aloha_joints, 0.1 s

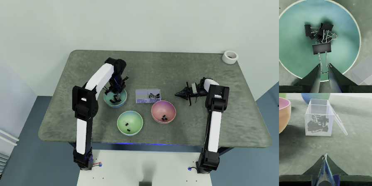R joints -9 150 112 -81 -74 -126, 444 -209 27, 1 97 -25, 100 1 7, 0. L joints -20 120 110 -79 -1 -65, 387 166 110, -2 0 -100, 72 -70 -2, 12. Camera -162 34 922, 56 0 -83, 2 -100 1
[-0.342, 2.099, 1.923, -1.384, -0.009, -1.134, 0.13, -0.155, 2.615, 1.957, -1.406, -1.296, -2.196, 0.00]

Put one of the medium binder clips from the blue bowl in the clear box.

[-0.337, 2.098, 1.927, -1.383, -0.009, -1.141, 0.00, -0.155, 2.615, 1.957, -1.406, -1.296, -2.196, 0.00]
